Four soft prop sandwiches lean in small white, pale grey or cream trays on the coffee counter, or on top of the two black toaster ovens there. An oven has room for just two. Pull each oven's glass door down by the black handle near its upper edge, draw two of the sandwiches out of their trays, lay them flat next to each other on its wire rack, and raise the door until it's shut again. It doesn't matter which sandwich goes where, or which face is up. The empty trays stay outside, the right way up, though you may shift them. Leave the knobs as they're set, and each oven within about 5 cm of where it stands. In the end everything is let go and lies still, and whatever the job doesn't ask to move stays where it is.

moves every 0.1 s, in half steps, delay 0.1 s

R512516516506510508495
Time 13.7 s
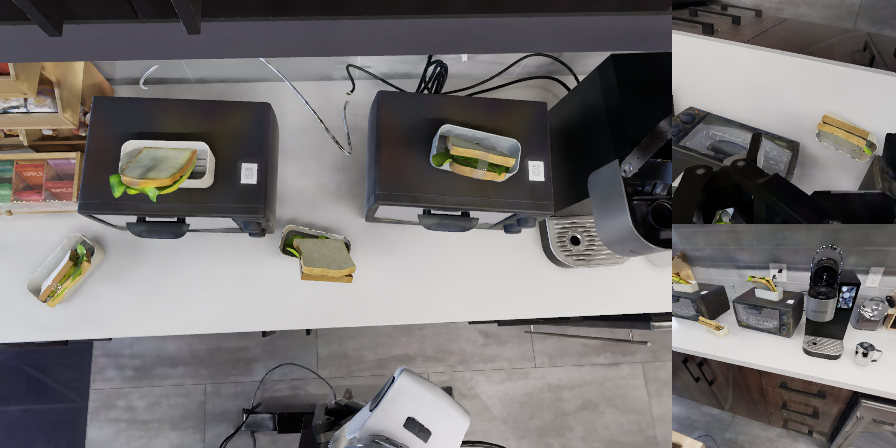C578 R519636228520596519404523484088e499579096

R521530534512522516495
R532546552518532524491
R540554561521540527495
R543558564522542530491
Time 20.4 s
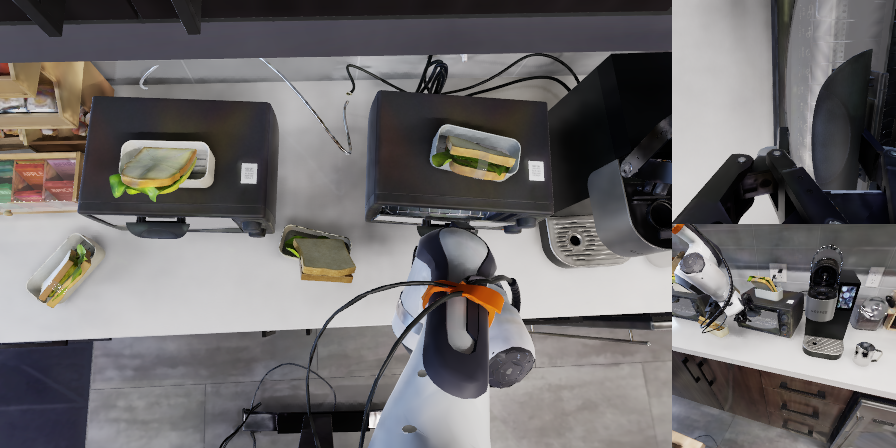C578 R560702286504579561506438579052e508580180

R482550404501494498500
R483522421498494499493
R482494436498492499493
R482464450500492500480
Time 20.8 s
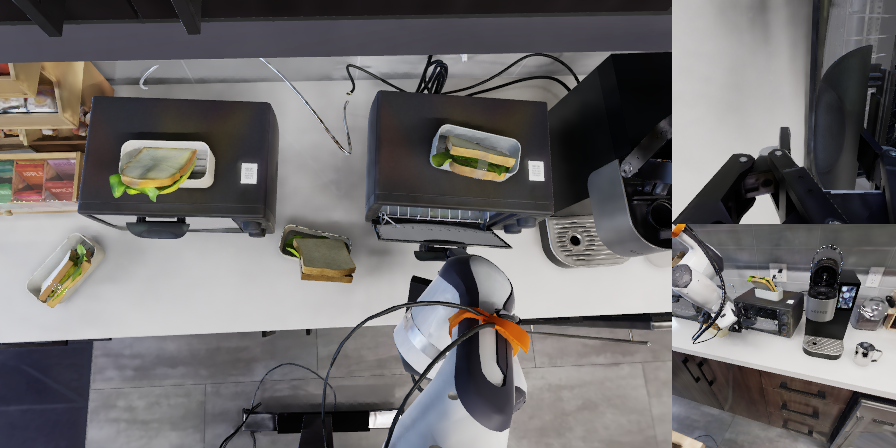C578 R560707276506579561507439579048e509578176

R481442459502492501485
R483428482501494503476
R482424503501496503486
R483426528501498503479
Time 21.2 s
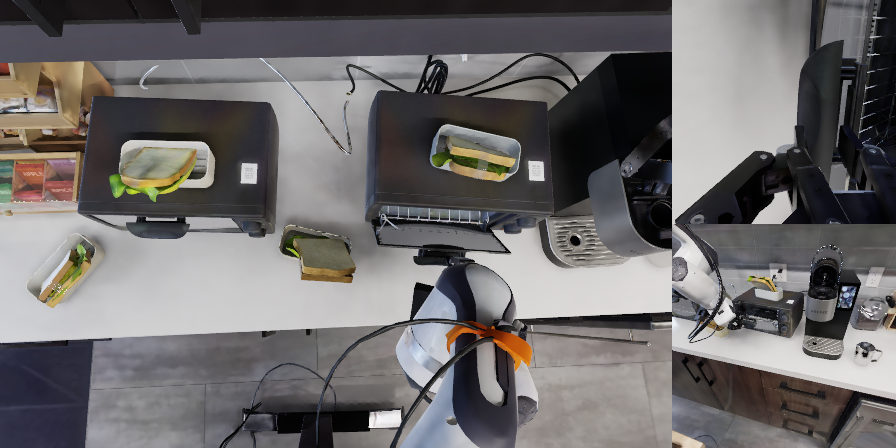C578 R560701274504579561504439579026e509576172

R482430545501498503488
R483450560500498500483
R487466569500500500491
R488506565500500500492
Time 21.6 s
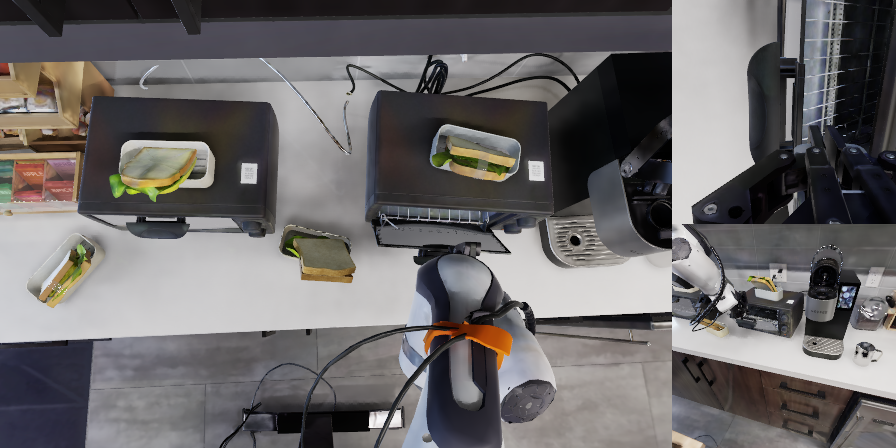C578 R560693280503579561504439579009e509575168

R492546560
R493576529
R495590503501498498500
R497582470506496495500
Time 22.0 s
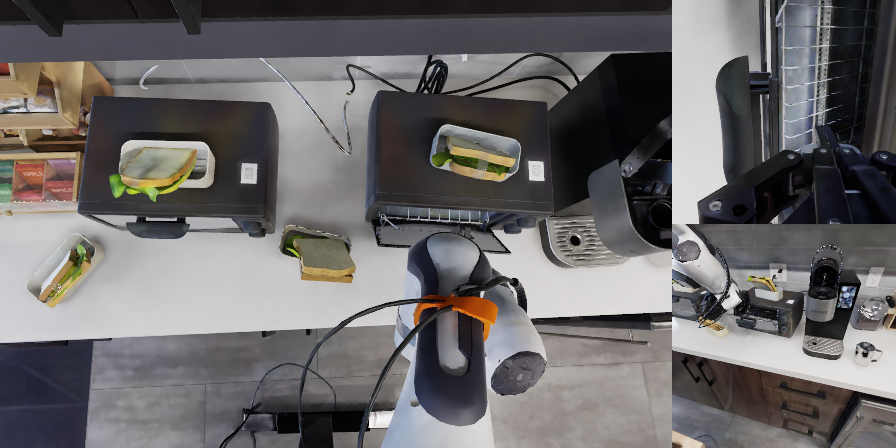C578 R558697288503579561506439579001e508578175

R500566448508496494500
R499560437510496495500
R494562433511494497500
R490566432511492499500
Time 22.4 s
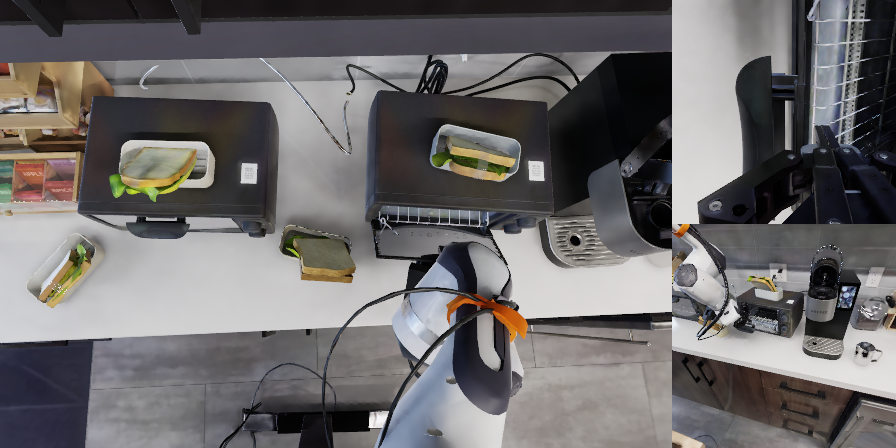C578 R559707282505577564507436576001e510581180

R490554445509492499500
R491550455507492498500
R490544465508494496500
R489540474508494496500
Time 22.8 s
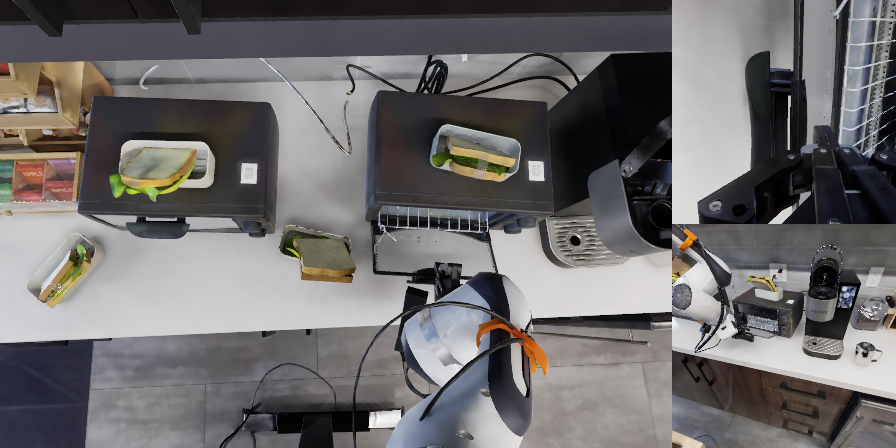C578 R559715276504575566507433574001e511581181

R491538476507494498500
R492532479505494497500
R491528481505494497500
R491524482505494497500
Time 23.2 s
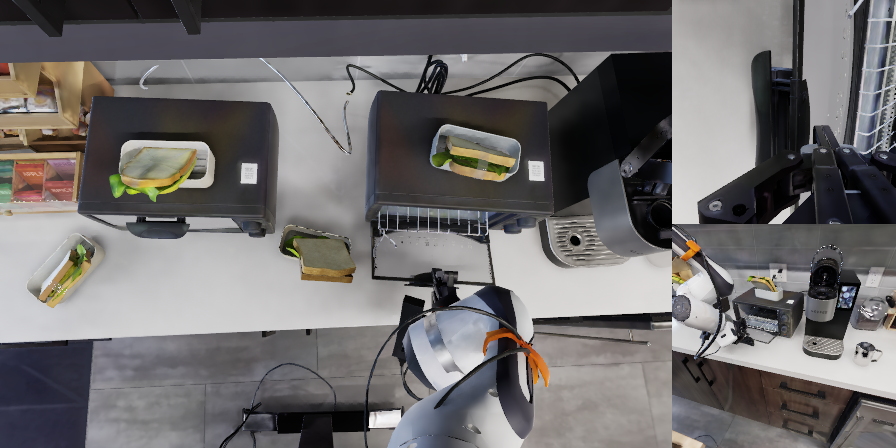C578 R559720273504573568506432573001e512583183

R491522482507496498500
R493520483507496498500
R492518485505496497500
R492514485505496497500
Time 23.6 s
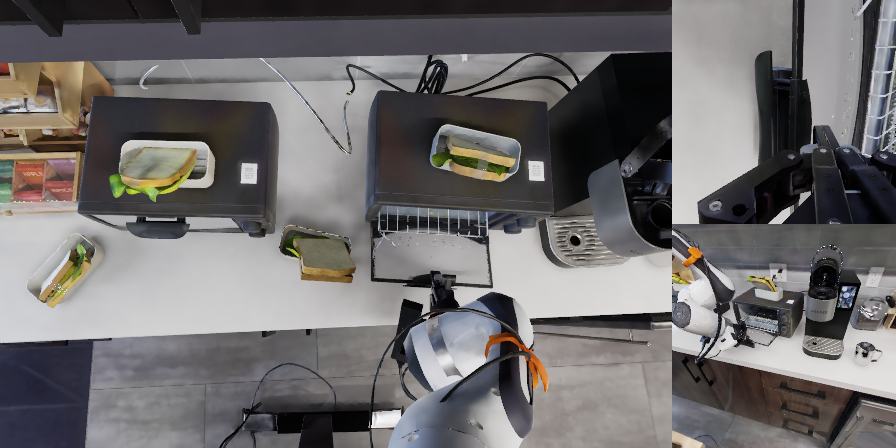C578 R559723272504572569506431572001e512584184

R493508487503496497500
R493504489503496497500
R493502489503496497500
R493502489503496497500
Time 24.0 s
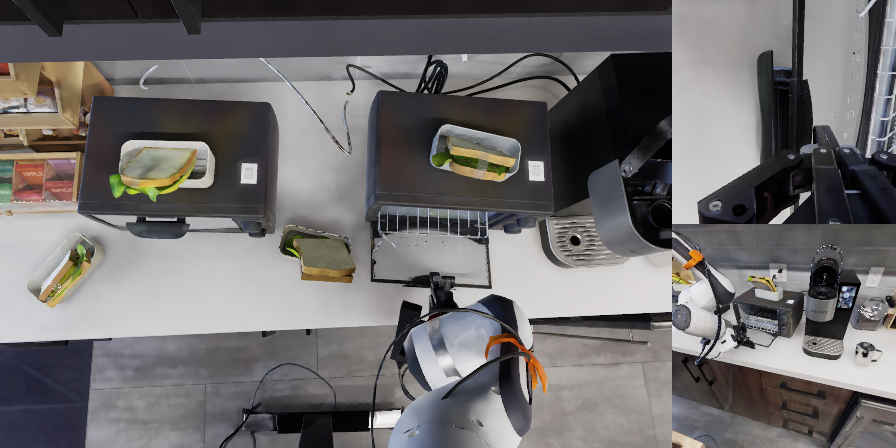C578 R558725272504572569506431572001e512584185

R493502489503496497500
R493500489
R494500492
R495496496
